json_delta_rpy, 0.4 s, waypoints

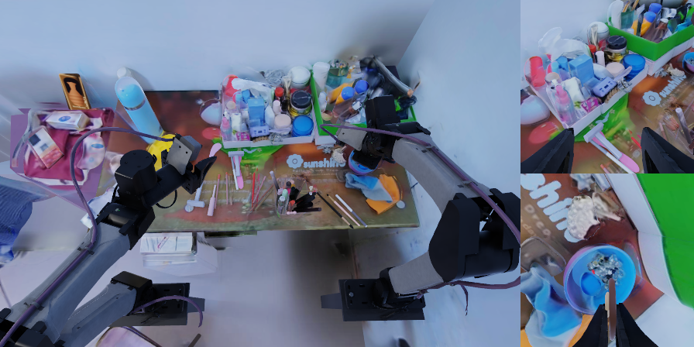R 377 -293 124, 38 -11 -92, 78 -50 39, 5. L 315 141 233, 71 -63 -32, -67 -74 -2, 44. Camera -23 13 854, 42 -1 -91, -2 -100 0

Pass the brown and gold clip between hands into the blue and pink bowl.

{"right": {"position": {"x": 1.5, "y": -11.5, "z": -17.2}, "rotation": {"roll": -3.9, "pitch": -1.8, "yaw": 0.9}, "grip": 0.00}, "left": {"position": {"x": -9.0, "y": 2.7, "z": -28.3}, "rotation": {"roll": 1.4, "pitch": 4.5, "yaw": -0.4}, "grip": 0.50}}
